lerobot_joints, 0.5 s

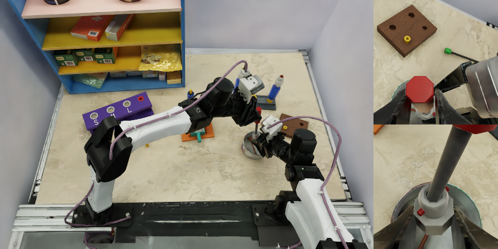R joints -3 40 13 -2 -36 -29, 249 -232 103, 75 54 -39, 64 -75 17, 28. L joints -57 111 89 5 18 -10, 275 -207 226, 25 -92 -29, -90 -33 27, 19. Camera -165 22 949, 49 0 -87, -1 -100 0
{"right_j1.pos": -3.5, "right_j2.pos": 39.5, "right_j3.pos": 13.2, "right_j4.pos": -2.0, "right_j5.pos": -35.8, "right_j6.pos": -28.8, "right_grip.pos": 33, "left_j1.pos": -57.3, "left_j2.pos": 111.1, "left_j3.pos": 88.5, "left_j4.pos": 4.6, "left_j5.pos": 17.6, "left_j6.pos": -10.0, "left_grip.pos": 22}

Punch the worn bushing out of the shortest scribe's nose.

{"right_j1.pos": -3.3, "right_j2.pos": 39.2, "right_j3.pos": 13.3, "right_j4.pos": -1.9, "right_j5.pos": -36.1, "right_j6.pos": -29.1, "right_grip.pos": 0, "left_j1.pos": -59.4, "left_j2.pos": 106.6, "left_j3.pos": 72.4, "left_j4.pos": 25.1, "left_j5.pos": 12.5, "left_j6.pos": -8.8, "left_grip.pos": 0}
